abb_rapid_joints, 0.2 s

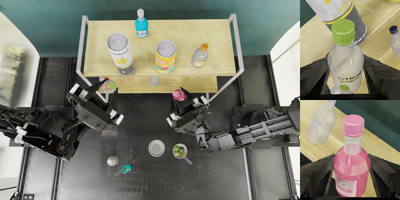R joints 18 2 38 92 -80 -76, 91 -96 237, 90 42 -13, 44 -80 42, 37. L joints -23 -13 17 -105 -88 114, 68 121 387, 88 -40 -27, -48 -76 -44, 35. Camera -117 -4 894, 27 2 -96, 0 -100 -2
T_ROB_R: MoveAbsJ [17.9,1.6,37.6,91.6,-79.7,-76.2], vmax, fine, tool0;
T_ROB_R: g_MoveTo 36.9;
T_ROB_L: MoveAbsJ [-23.2,-13.4,17.3,-104.9,-87.8,113.6], vmax, fine, tool0;
T_ROB_L: g_MoveTo 34.6;

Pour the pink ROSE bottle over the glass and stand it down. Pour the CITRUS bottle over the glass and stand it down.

T_ROB_R: MoveAbsJ [20.9,2.3,37.9,91.9,-80.8,-82.8], vmax, fine, tool0;
T_ROB_R: g_MoveTo 0.0;
T_ROB_L: MoveAbsJ [-25.9,-9.6,17.4,-103.0,-88.0,115.7], vmax, fine, tool0;
T_ROB_L: g_MoveTo 0.0;
